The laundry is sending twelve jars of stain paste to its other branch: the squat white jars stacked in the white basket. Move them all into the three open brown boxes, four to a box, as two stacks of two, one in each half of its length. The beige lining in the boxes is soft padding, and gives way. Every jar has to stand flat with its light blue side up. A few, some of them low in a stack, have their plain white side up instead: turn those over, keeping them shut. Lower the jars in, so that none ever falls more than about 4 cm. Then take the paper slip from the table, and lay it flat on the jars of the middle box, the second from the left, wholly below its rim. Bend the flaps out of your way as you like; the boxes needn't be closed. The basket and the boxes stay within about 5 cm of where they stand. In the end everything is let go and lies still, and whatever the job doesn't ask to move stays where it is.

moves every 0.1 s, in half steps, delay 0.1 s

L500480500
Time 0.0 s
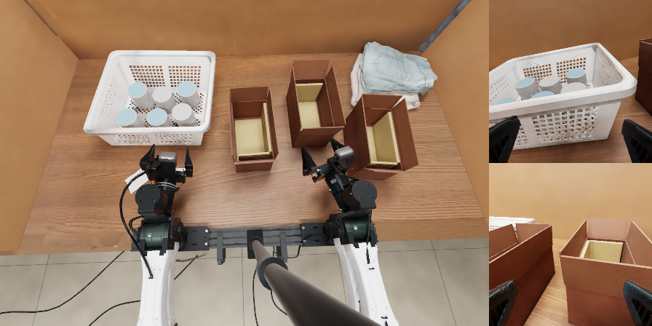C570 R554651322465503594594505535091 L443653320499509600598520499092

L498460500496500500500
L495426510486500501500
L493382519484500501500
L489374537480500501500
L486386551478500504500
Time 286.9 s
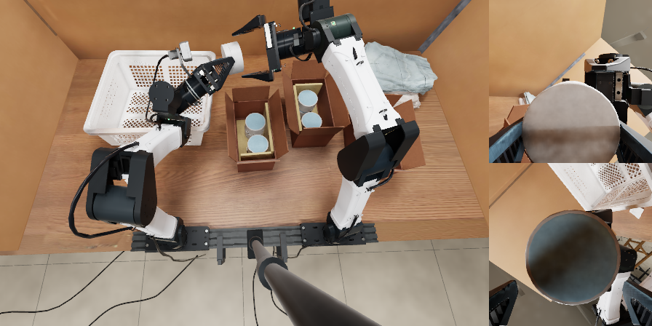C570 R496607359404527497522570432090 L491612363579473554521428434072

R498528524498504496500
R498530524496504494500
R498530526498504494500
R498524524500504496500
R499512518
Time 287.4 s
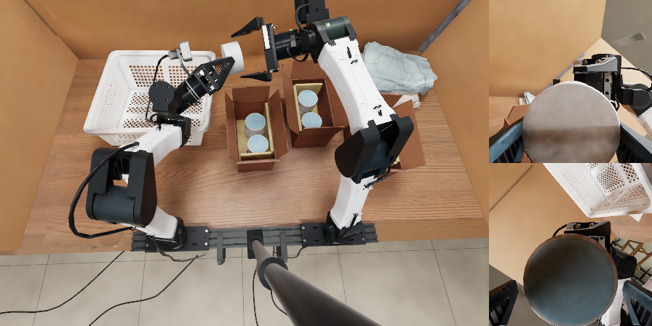C570 R495611361404528497522568430090 L491612363579473554521428434072

R501502514504504498500
R501502512
R501504512
R501504512
R501504512
R501504512
R501504512
R501502510
R501502510
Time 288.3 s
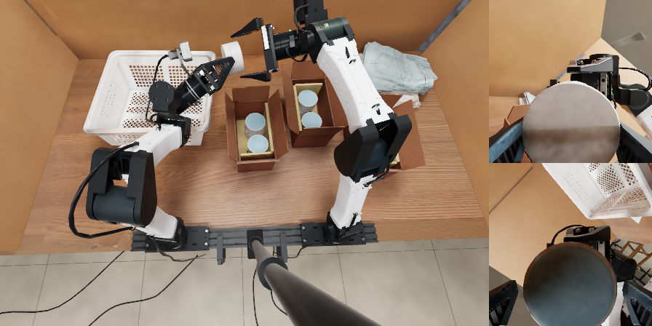C570 R495612362404528497522569431090 L491612363579473554521428434072

R501502510
R501502510
R501502510
R501500508
R502496506
R502492502
R502492502
R502492502
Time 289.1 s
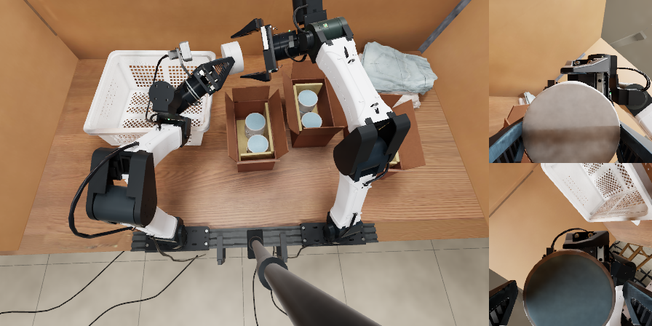C570 R495613363404529498522568430090 L491612363579473554521428434072

R502492502
R502492502502500500460
R502494502502500500460
R502494500502500500460
R502494500502500500460
R502496500502500500460
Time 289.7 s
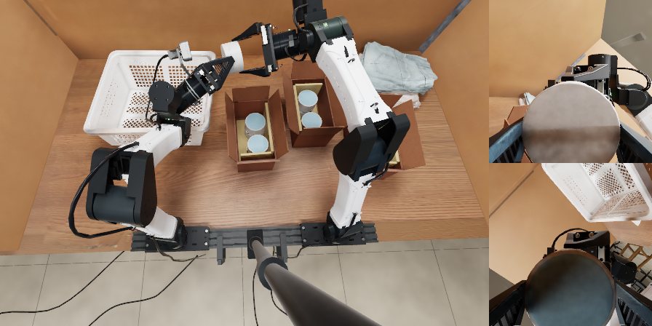C570 R495613363404529498522568430071 L491612363579473555521428434072

R502496500
R502496500
R502496500 L500502498498500502519
R502496500 L500502498500500502519
R502494500 L482500501500498502517
R502490496 L464498501
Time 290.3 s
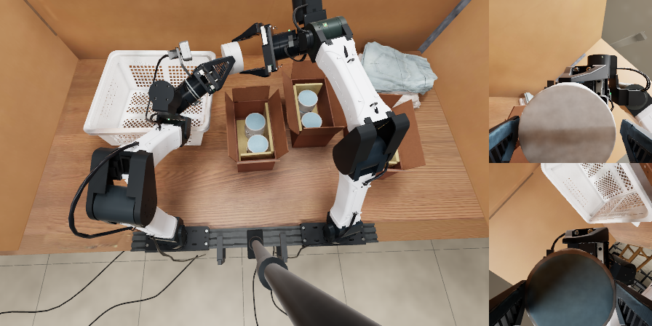C570 R495614364405530499522568430071 L491612363579473555522428434089

R506486496 L445508516501488510494
R510484495504500502490 L428518529501480518494
R510484495 L436520529503480520500
R528482500502502500490 L430524531506474524500
R546480503502504498490 L423536540504468526500
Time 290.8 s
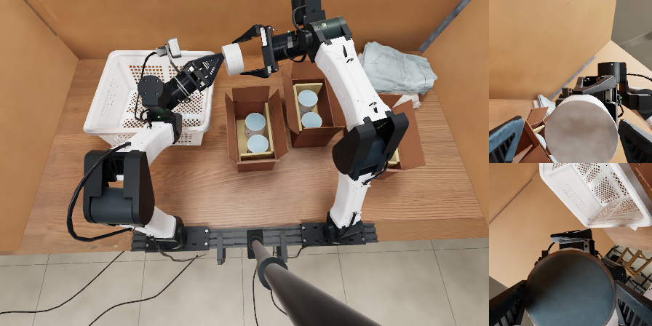C570 R496616364406533500523565428071 L480615369575480563534430437085

R564490522505514492490 L422536538506468532500
R571506535509522485490 L422532536510468533500
R573524537506528477490 L418534530509468537500
R575530535504530472490 L418536528507470538500
R580534526500530470490 L415538522507472540500
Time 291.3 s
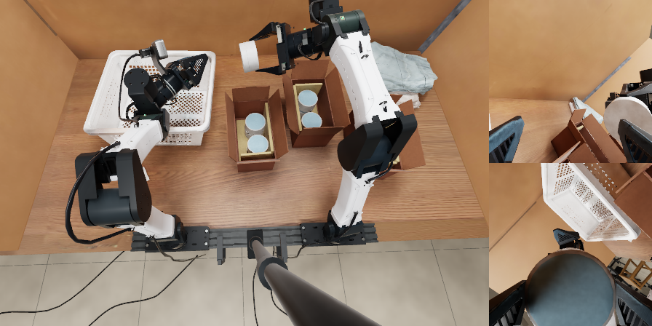C570 R508619370411544513520563425072 L465625376564496577558437449085

R584532524500530468490 L415532518507474542500
R590528520500530468490 L415538512505476542500
R591524516500530466490 L414538508503478544500
R593516511500530466490 L416540504501480544500
R595510507500528466490 L416538500501482544500
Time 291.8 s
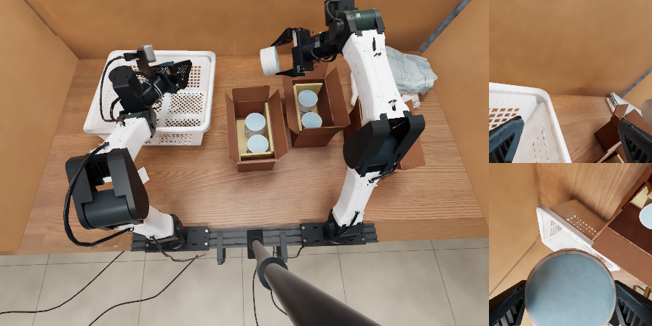C570 R524629375427564525518553417071 L449634379551513585578452461085

R598498503501528464490 L415536494499484546500
R600488503503526464490 L413538488495484546500
R600480501503526464490 L413530482495488546500
R602482499503526464490 L412520478493490549500
R602488495499524464490 L412508470492494551500
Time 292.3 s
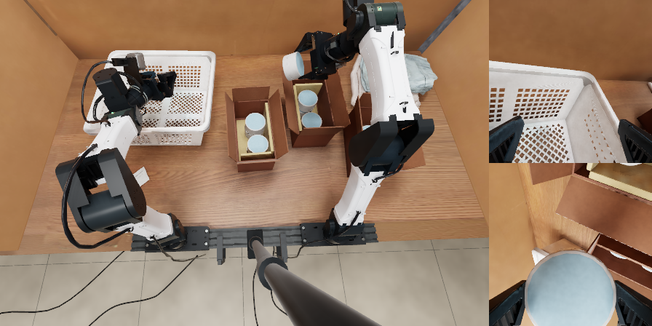C570 R541632374446579530515544412072 L434643377538530587591468472085

R604492491495524462490 L413498464492496551500
R603492489495522462490 L415490456492502551500
R603500489495522462490 L418488450490504551500
R605504483493522462490 L424488443487508549500
R605502479491520463490 L430488439487512547500
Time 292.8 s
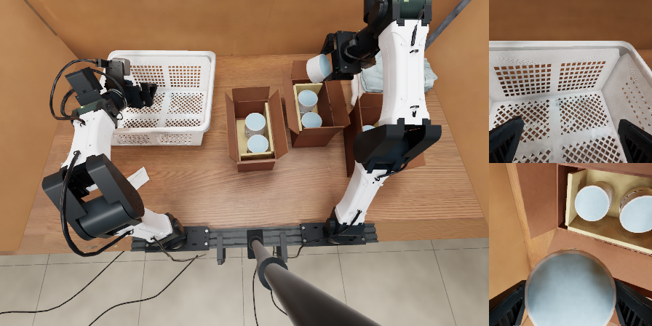C570 R559631371469590531511536407071 L417646369525552582597489477085

R604500473493520462490 L435488432485514545500
R604500471495520462490 L439490428483518541500
R580498472496516470490 L456488447490516533500
R580490462496516468490 L460488447490518531500
R581480452498516466490 L467496432484520525500
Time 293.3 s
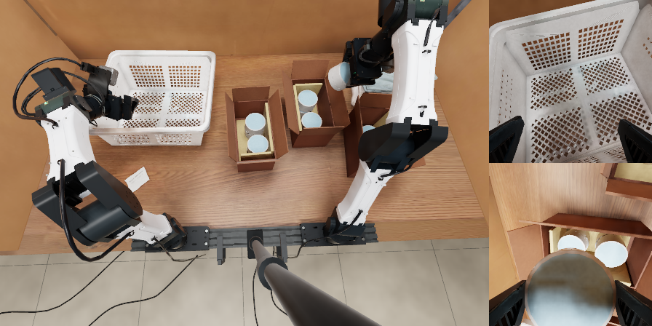C570 R575634367490596526507527404071 L406645356517568571595507471085

R582478446498516468490 L465496430484520523500
R588474442497516464490 L467498428484524523500
R592474439497518462490 L474504422481526521500
R588476442497516462490 L477510423481526519500
R590484440493516462490 L480516421483530515500
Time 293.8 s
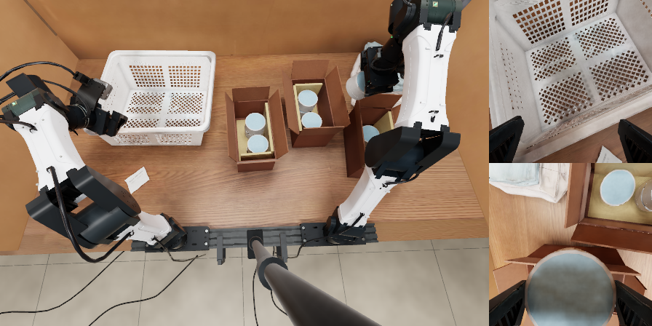C570 R588635360509598520503520402071 L401645341516580557590512458085

R592492437487516461490 L486520419483532511500
R586494440485516463490 L489524425485532509500
R582502444482514465490 L493536428486532505500
R580508446480514467490 L499548428486532501500
R575508451480512471490 L503554434486530499500
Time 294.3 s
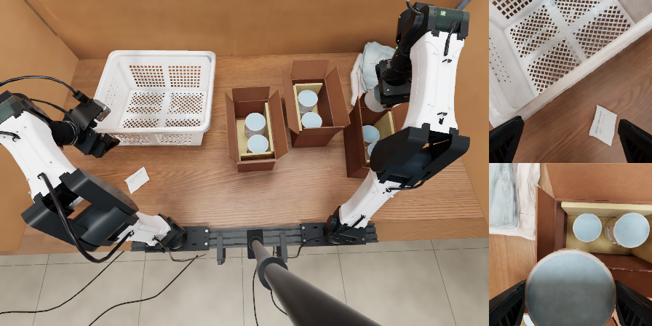C570 R602638352527596508498509400071 L398647326519588544580512442085

R558508464484508477490 L513572433483528493500
R540508477487506485490 L521586428483528487500
R529512486487504489490 L525590428483526485500
R523510490489502491490 L524570446487520485500
R521504488493502492490 L527564456491516485500
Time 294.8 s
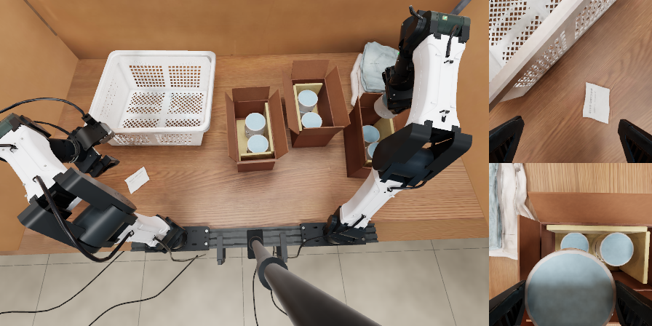C570 R609641349534594500495501400071 L398657316523591534569510428085

R519494489495502492490 L527564460493512482500
R519492487497504492490 L527566460491510483500
R517492487497504492490 L524558464493508484500
R519492487497504492490 L524554468493506484500
R517492487497504492490 L524550470493504482500
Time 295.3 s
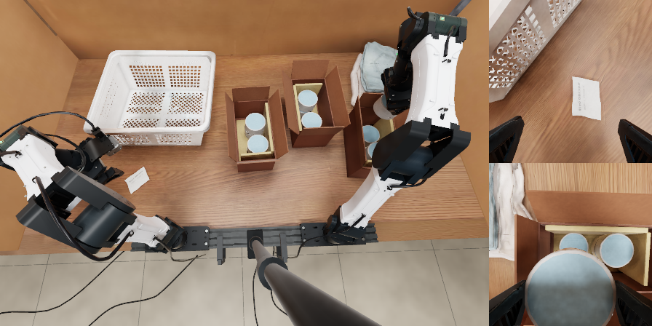C570 R609642349534594498496500400071 L400665310527592529563507422085

R517492487497504492490 L524544474493504482500
R517492487497504492490 L523544478493502484500
R517492487497504492490 L523544482495500484500
R517492489497504492490 L523546482495498484500
R515492489497502492490 L525544482495498482500
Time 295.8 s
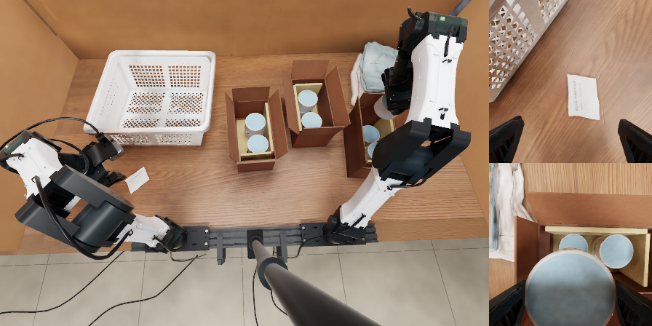C570 R610641349535594498495500400071 L400668309528592528560506420085

R512492493500502494490 L525538482495496482500
R508494493 L523532482495496482500
R506494494 L523528482495496484500
R506494494 L523528484495496484500
R506494494 L523528484495496484500
R506494494 L523526484495496484500
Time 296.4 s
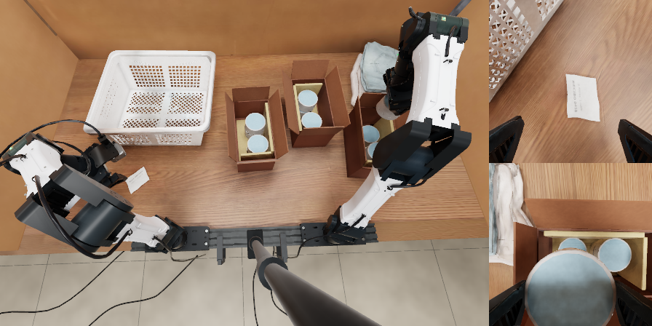C570 R611641348537593497495499400071 L400670309528592528560506420085

R506494496 L523526484495496484500
R506494496 L523526482495496484500
R506494496 L525526484495496484500
R506494496 L523526484495496484500
R506494496 L523526484495496484500
R504496496 L523526484495496484500
R502496496 L523526484495496484500
R502496496 L523526484495496484500
R500496496 L519520489495498486500
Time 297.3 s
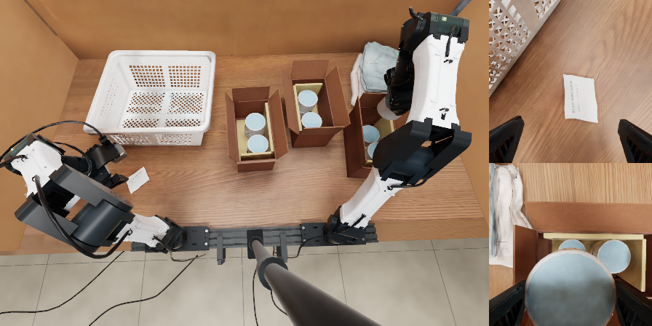C570 R611641348538593497494499400071 L401671308530592527560504420085

R500496496 L514512495499498490500
R500496498 L508504499502498494500
R500496498 L506502500
R500496498 L506502500
R500496498 L506502500
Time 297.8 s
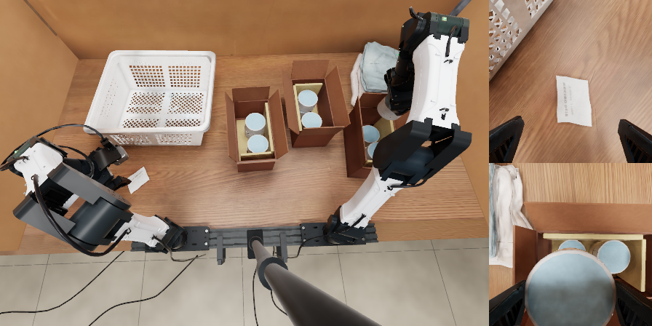C570 R611641348538593497494499400071 L402673307533591526561501421085

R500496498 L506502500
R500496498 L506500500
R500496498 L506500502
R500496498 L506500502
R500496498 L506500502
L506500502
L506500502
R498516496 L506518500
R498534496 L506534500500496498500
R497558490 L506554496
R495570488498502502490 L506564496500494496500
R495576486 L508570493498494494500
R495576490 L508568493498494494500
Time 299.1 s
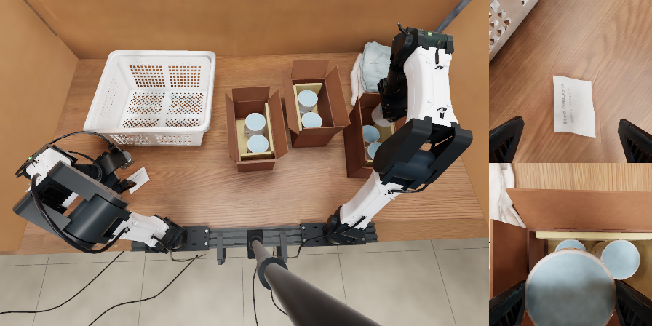C570 R611653347538593496494498400071 L403684307532591527562502422085

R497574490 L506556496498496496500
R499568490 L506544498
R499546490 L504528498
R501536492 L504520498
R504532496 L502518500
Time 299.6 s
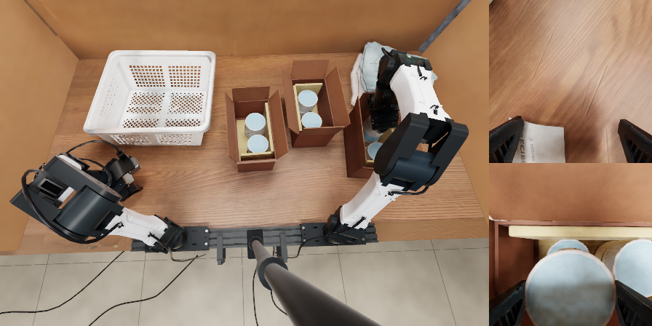C570 R612666346537593495494497400071 L403693306533590527563501422085

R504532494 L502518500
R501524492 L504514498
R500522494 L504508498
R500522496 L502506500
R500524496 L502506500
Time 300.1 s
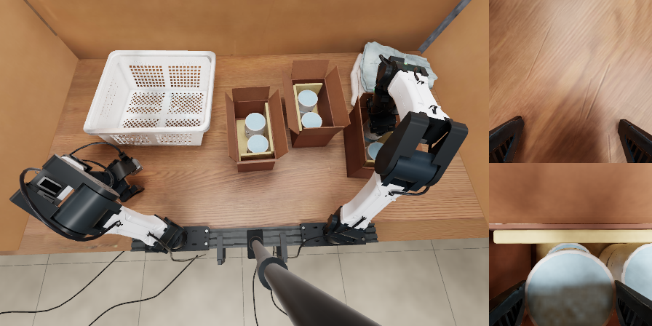C570 R613671346538593496492498400071 L404695306533590527563500422085

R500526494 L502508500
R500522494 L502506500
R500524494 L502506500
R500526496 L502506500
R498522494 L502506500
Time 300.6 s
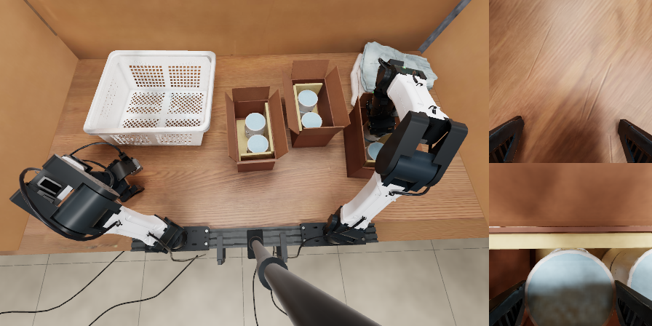C570 R614673346538592497492500400071 L404695306533590527563501422085

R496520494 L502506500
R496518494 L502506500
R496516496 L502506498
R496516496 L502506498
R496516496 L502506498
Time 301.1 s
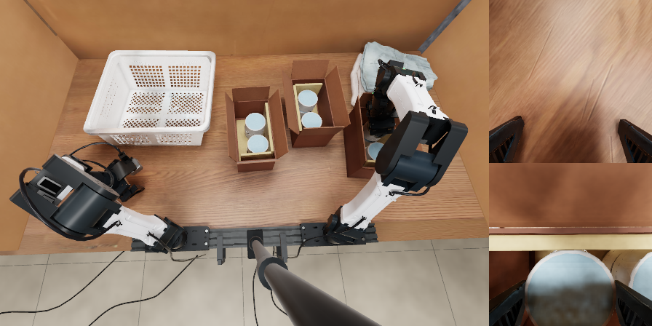C570 R614674346538592496492499400071 L403695307533590528563501423085

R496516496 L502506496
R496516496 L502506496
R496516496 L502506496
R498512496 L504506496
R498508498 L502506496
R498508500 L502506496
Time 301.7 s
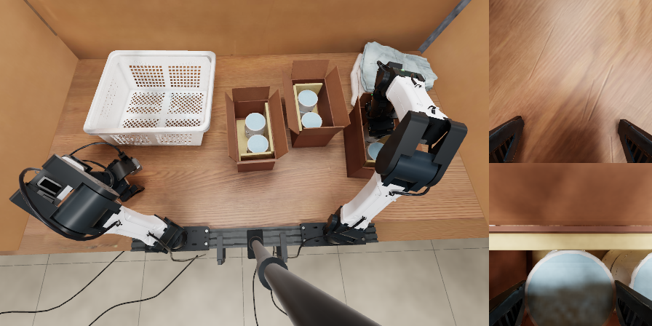C570 R614675346538592496493499400071 L403695307533590528564501423085

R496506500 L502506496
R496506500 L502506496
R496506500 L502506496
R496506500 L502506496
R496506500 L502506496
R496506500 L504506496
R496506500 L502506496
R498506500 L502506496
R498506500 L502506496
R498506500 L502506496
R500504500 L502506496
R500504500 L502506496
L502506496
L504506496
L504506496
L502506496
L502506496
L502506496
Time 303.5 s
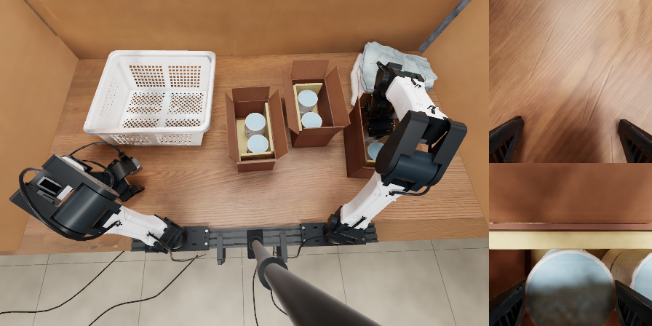C570 R614675345537593496493498400071 L403695307533590528564501423085

L502506496
L502506496
R502494506502500498514 L502486496
R503488512504500498511 L502464496
R499468516506500498509 L492440499
R495448518508500497500 L474418506502500506500
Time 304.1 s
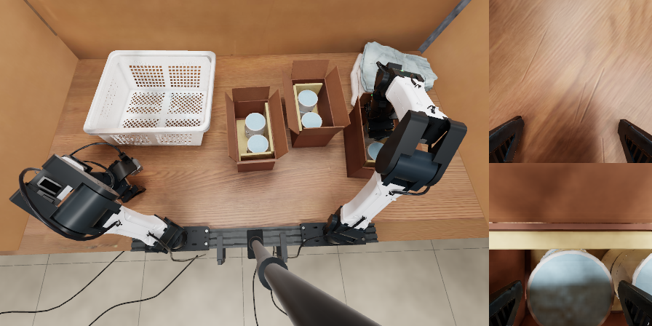C570 R614675346537593496493498400082 L406694305537589526564496423085

R491422519508498497500 L437426516507496516500
R487406515508500497500 L419444520509496519500
R487412517510500497500 L431462515507496518500
R487406519510500497500 L433478511505498514500
R491398513508500497500 L427486511505498512500
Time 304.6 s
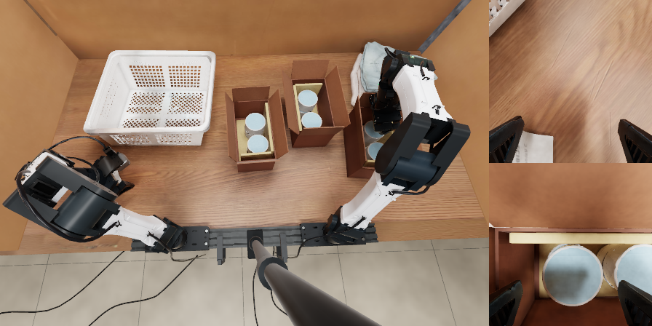C570 R613663346536593494494496400082 L397687307534590529567498426085

R493412517510502497500 L432484509505500512500
R495424516508502497509 L426482509505500514500
R493430511502502498509 L419482512505500516500
R495442512502500498505 L416490506505498514500
R495456514 L424500497503498512500
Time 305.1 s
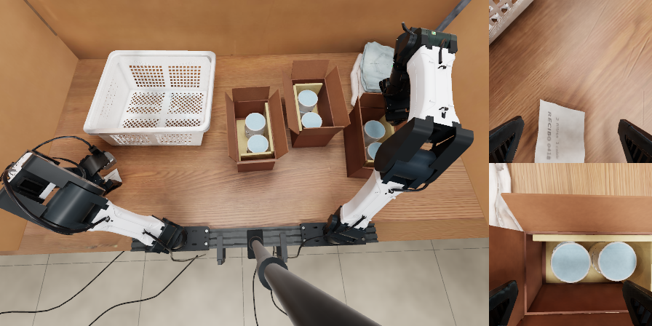C570 R613649347537593495494497400090 L385687308530590532570502429085

R495474508 L446496496501500510500
R494484506 L467502492500502506500
R494490506 L479506491498502502500
R494490506 L481504491
R494488500 L485506493500504504500
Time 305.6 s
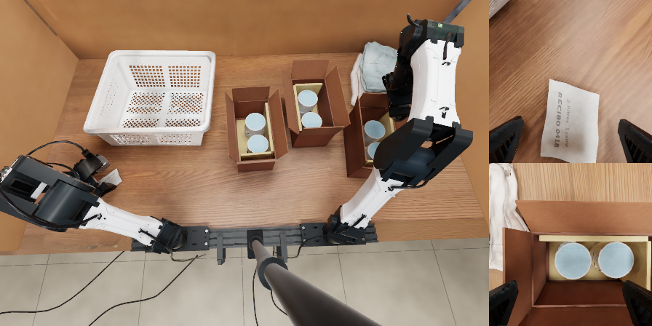C570 R613645348537593496494498400090 L380692306531590531572499431085

R494484496 L486502495500504504500
R492484495 L490504497
R491482491 L490506497
R491480487 L490506499500504506500
R489478483 L492508497
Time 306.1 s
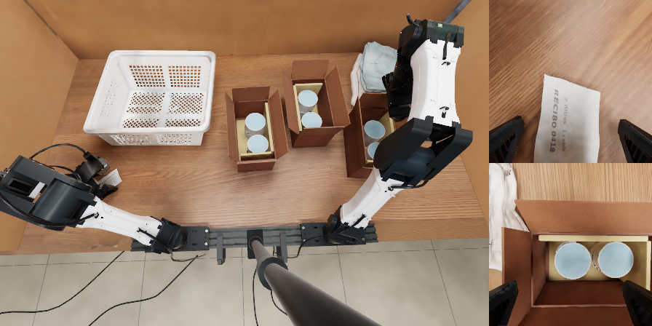C570 R613645348537593495494497400090 L380694305532590531572498431085

R489478483 L496508496
R489476485 L500508494
R491474487506502498500 L500510494
R491474487506502498500 L500510494
R493478490506502498500 L500510494
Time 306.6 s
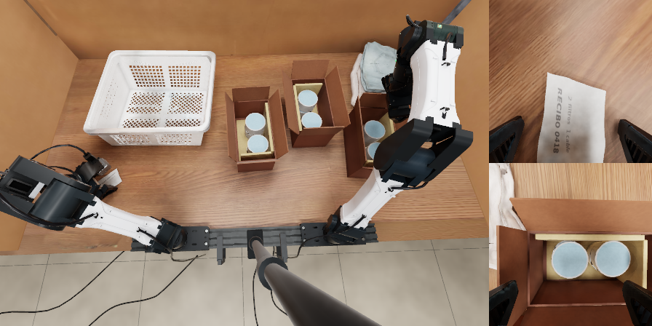C570 R612645346537593495494497400090 L379695306531589532572500430085

R493484492 L502508494
R494488494 L501508492
R494488494 L501508492
R496488494 L501508492
R496488494 L501508492
R494488494 L501508492
R494488494 L502508494
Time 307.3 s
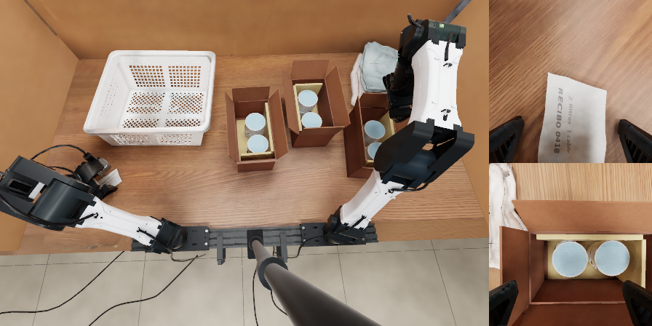C570 R612644346537593496493498400090 L379695306531589533572501430085

R496488494 L502508494
R496488494 L502508494
R496488494 L502508494
R496488494 L502508494
R496488494 L502508494496502500461
R496488494 L502508494496502500461
R498490496 L502508494494502500480
R498496498 L501508492494502500492
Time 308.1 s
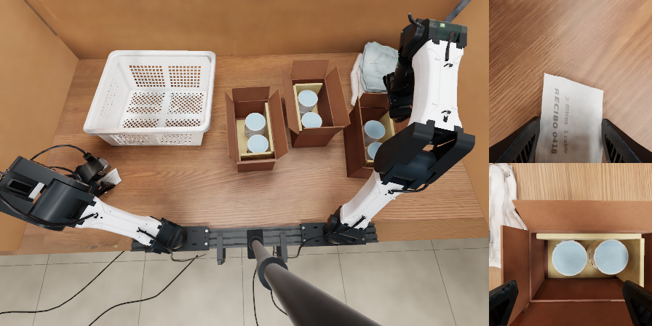C570 R611643346537593497493499400090 L379695306531589533572501430055

L492498497496502504492
L482488499499502510492
L478472502499502512490
L472456504501502516490
L472438504501502516490
L472422504501502516490
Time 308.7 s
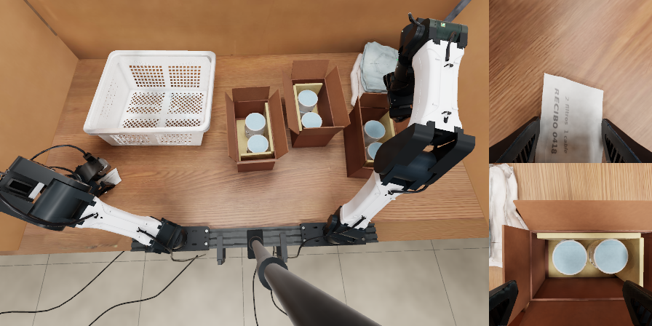C570 R611643346537593497493499400090 L379695305531589532572500430055

L472390508503502518490
L471366510505502520490
L471354510508502522490
L475358510508502522490
L479384510507502520490
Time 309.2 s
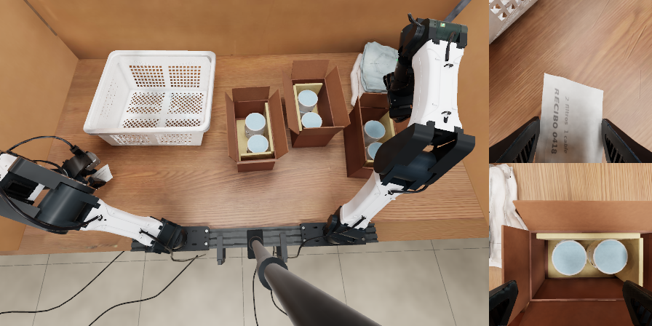C570 R611643346538593497493499400090 L379680305532590530571498430055

L480408507507502518490
L484434507507502516490
L486446507507502516490
L492462505505502512490
L496470502503502508490
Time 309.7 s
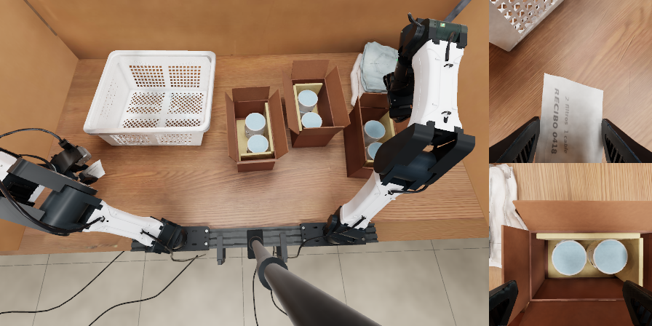C570 R611643346538593497493499400090 L378673305531590531571499430055

L500476500502502506490
L502482500500502504490
L506486498500502502490
L508492497500502500490
L510496497498502496490
L512500497
L510500497498502496490
L508498497
L504494500
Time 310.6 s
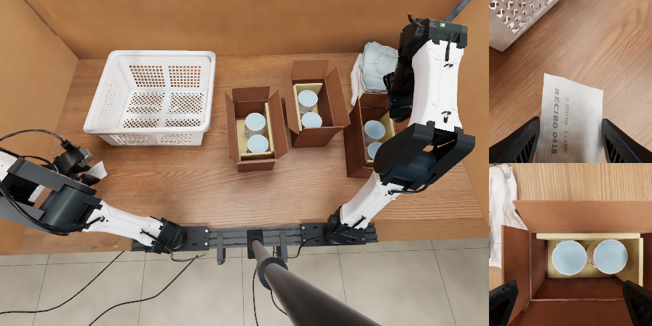C570 R611643346538593497493499400090 L379674305533590530571497430055

L504492500
L504490500
L504490500
L504490500
L504490500
L504490500
L502492498
L500492500
L498492500
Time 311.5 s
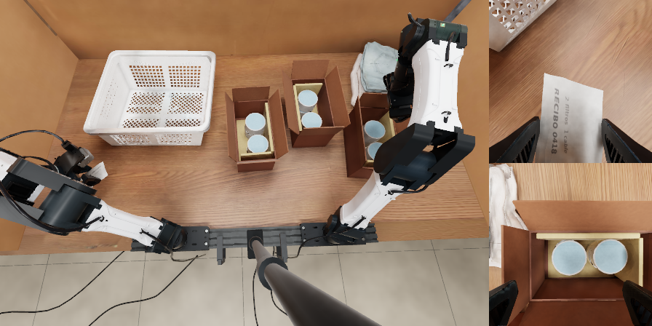C570 R611643346538593497493499400090 L379674304534589529571495430055

L498492500
L498492500
L503456510
L508420522
L501390536507500514490
L498376550510498521490
L504376560510496525490
L505376572510494531490
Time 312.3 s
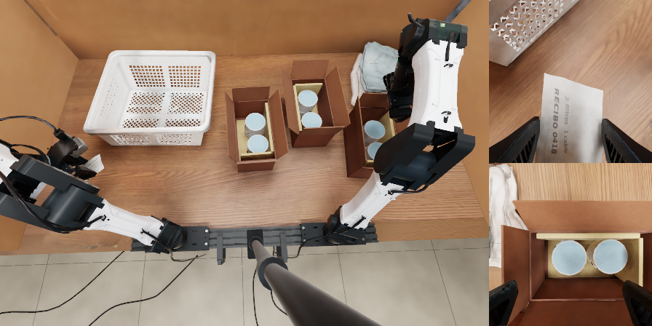C570 R611643346538593497493499400090 L382661308536589527570493429055

L514384587508490533490
L521388595506486534490
L526408590502482528490
L528428582500480522490
L525444568499478518490
